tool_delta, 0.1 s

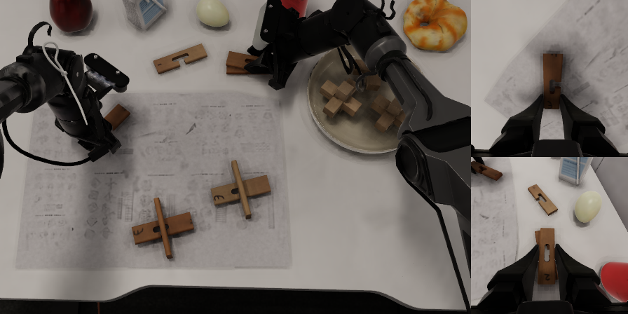R 42 832 510, -66 74 14, 21 0 98, 27. L -225 842 365, 0 100 -1, 79 0 -62, 27. Camera 859, 1 93 37, 100 -1 0

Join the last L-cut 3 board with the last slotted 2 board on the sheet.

R507500493500500500488 L501499490500500500488
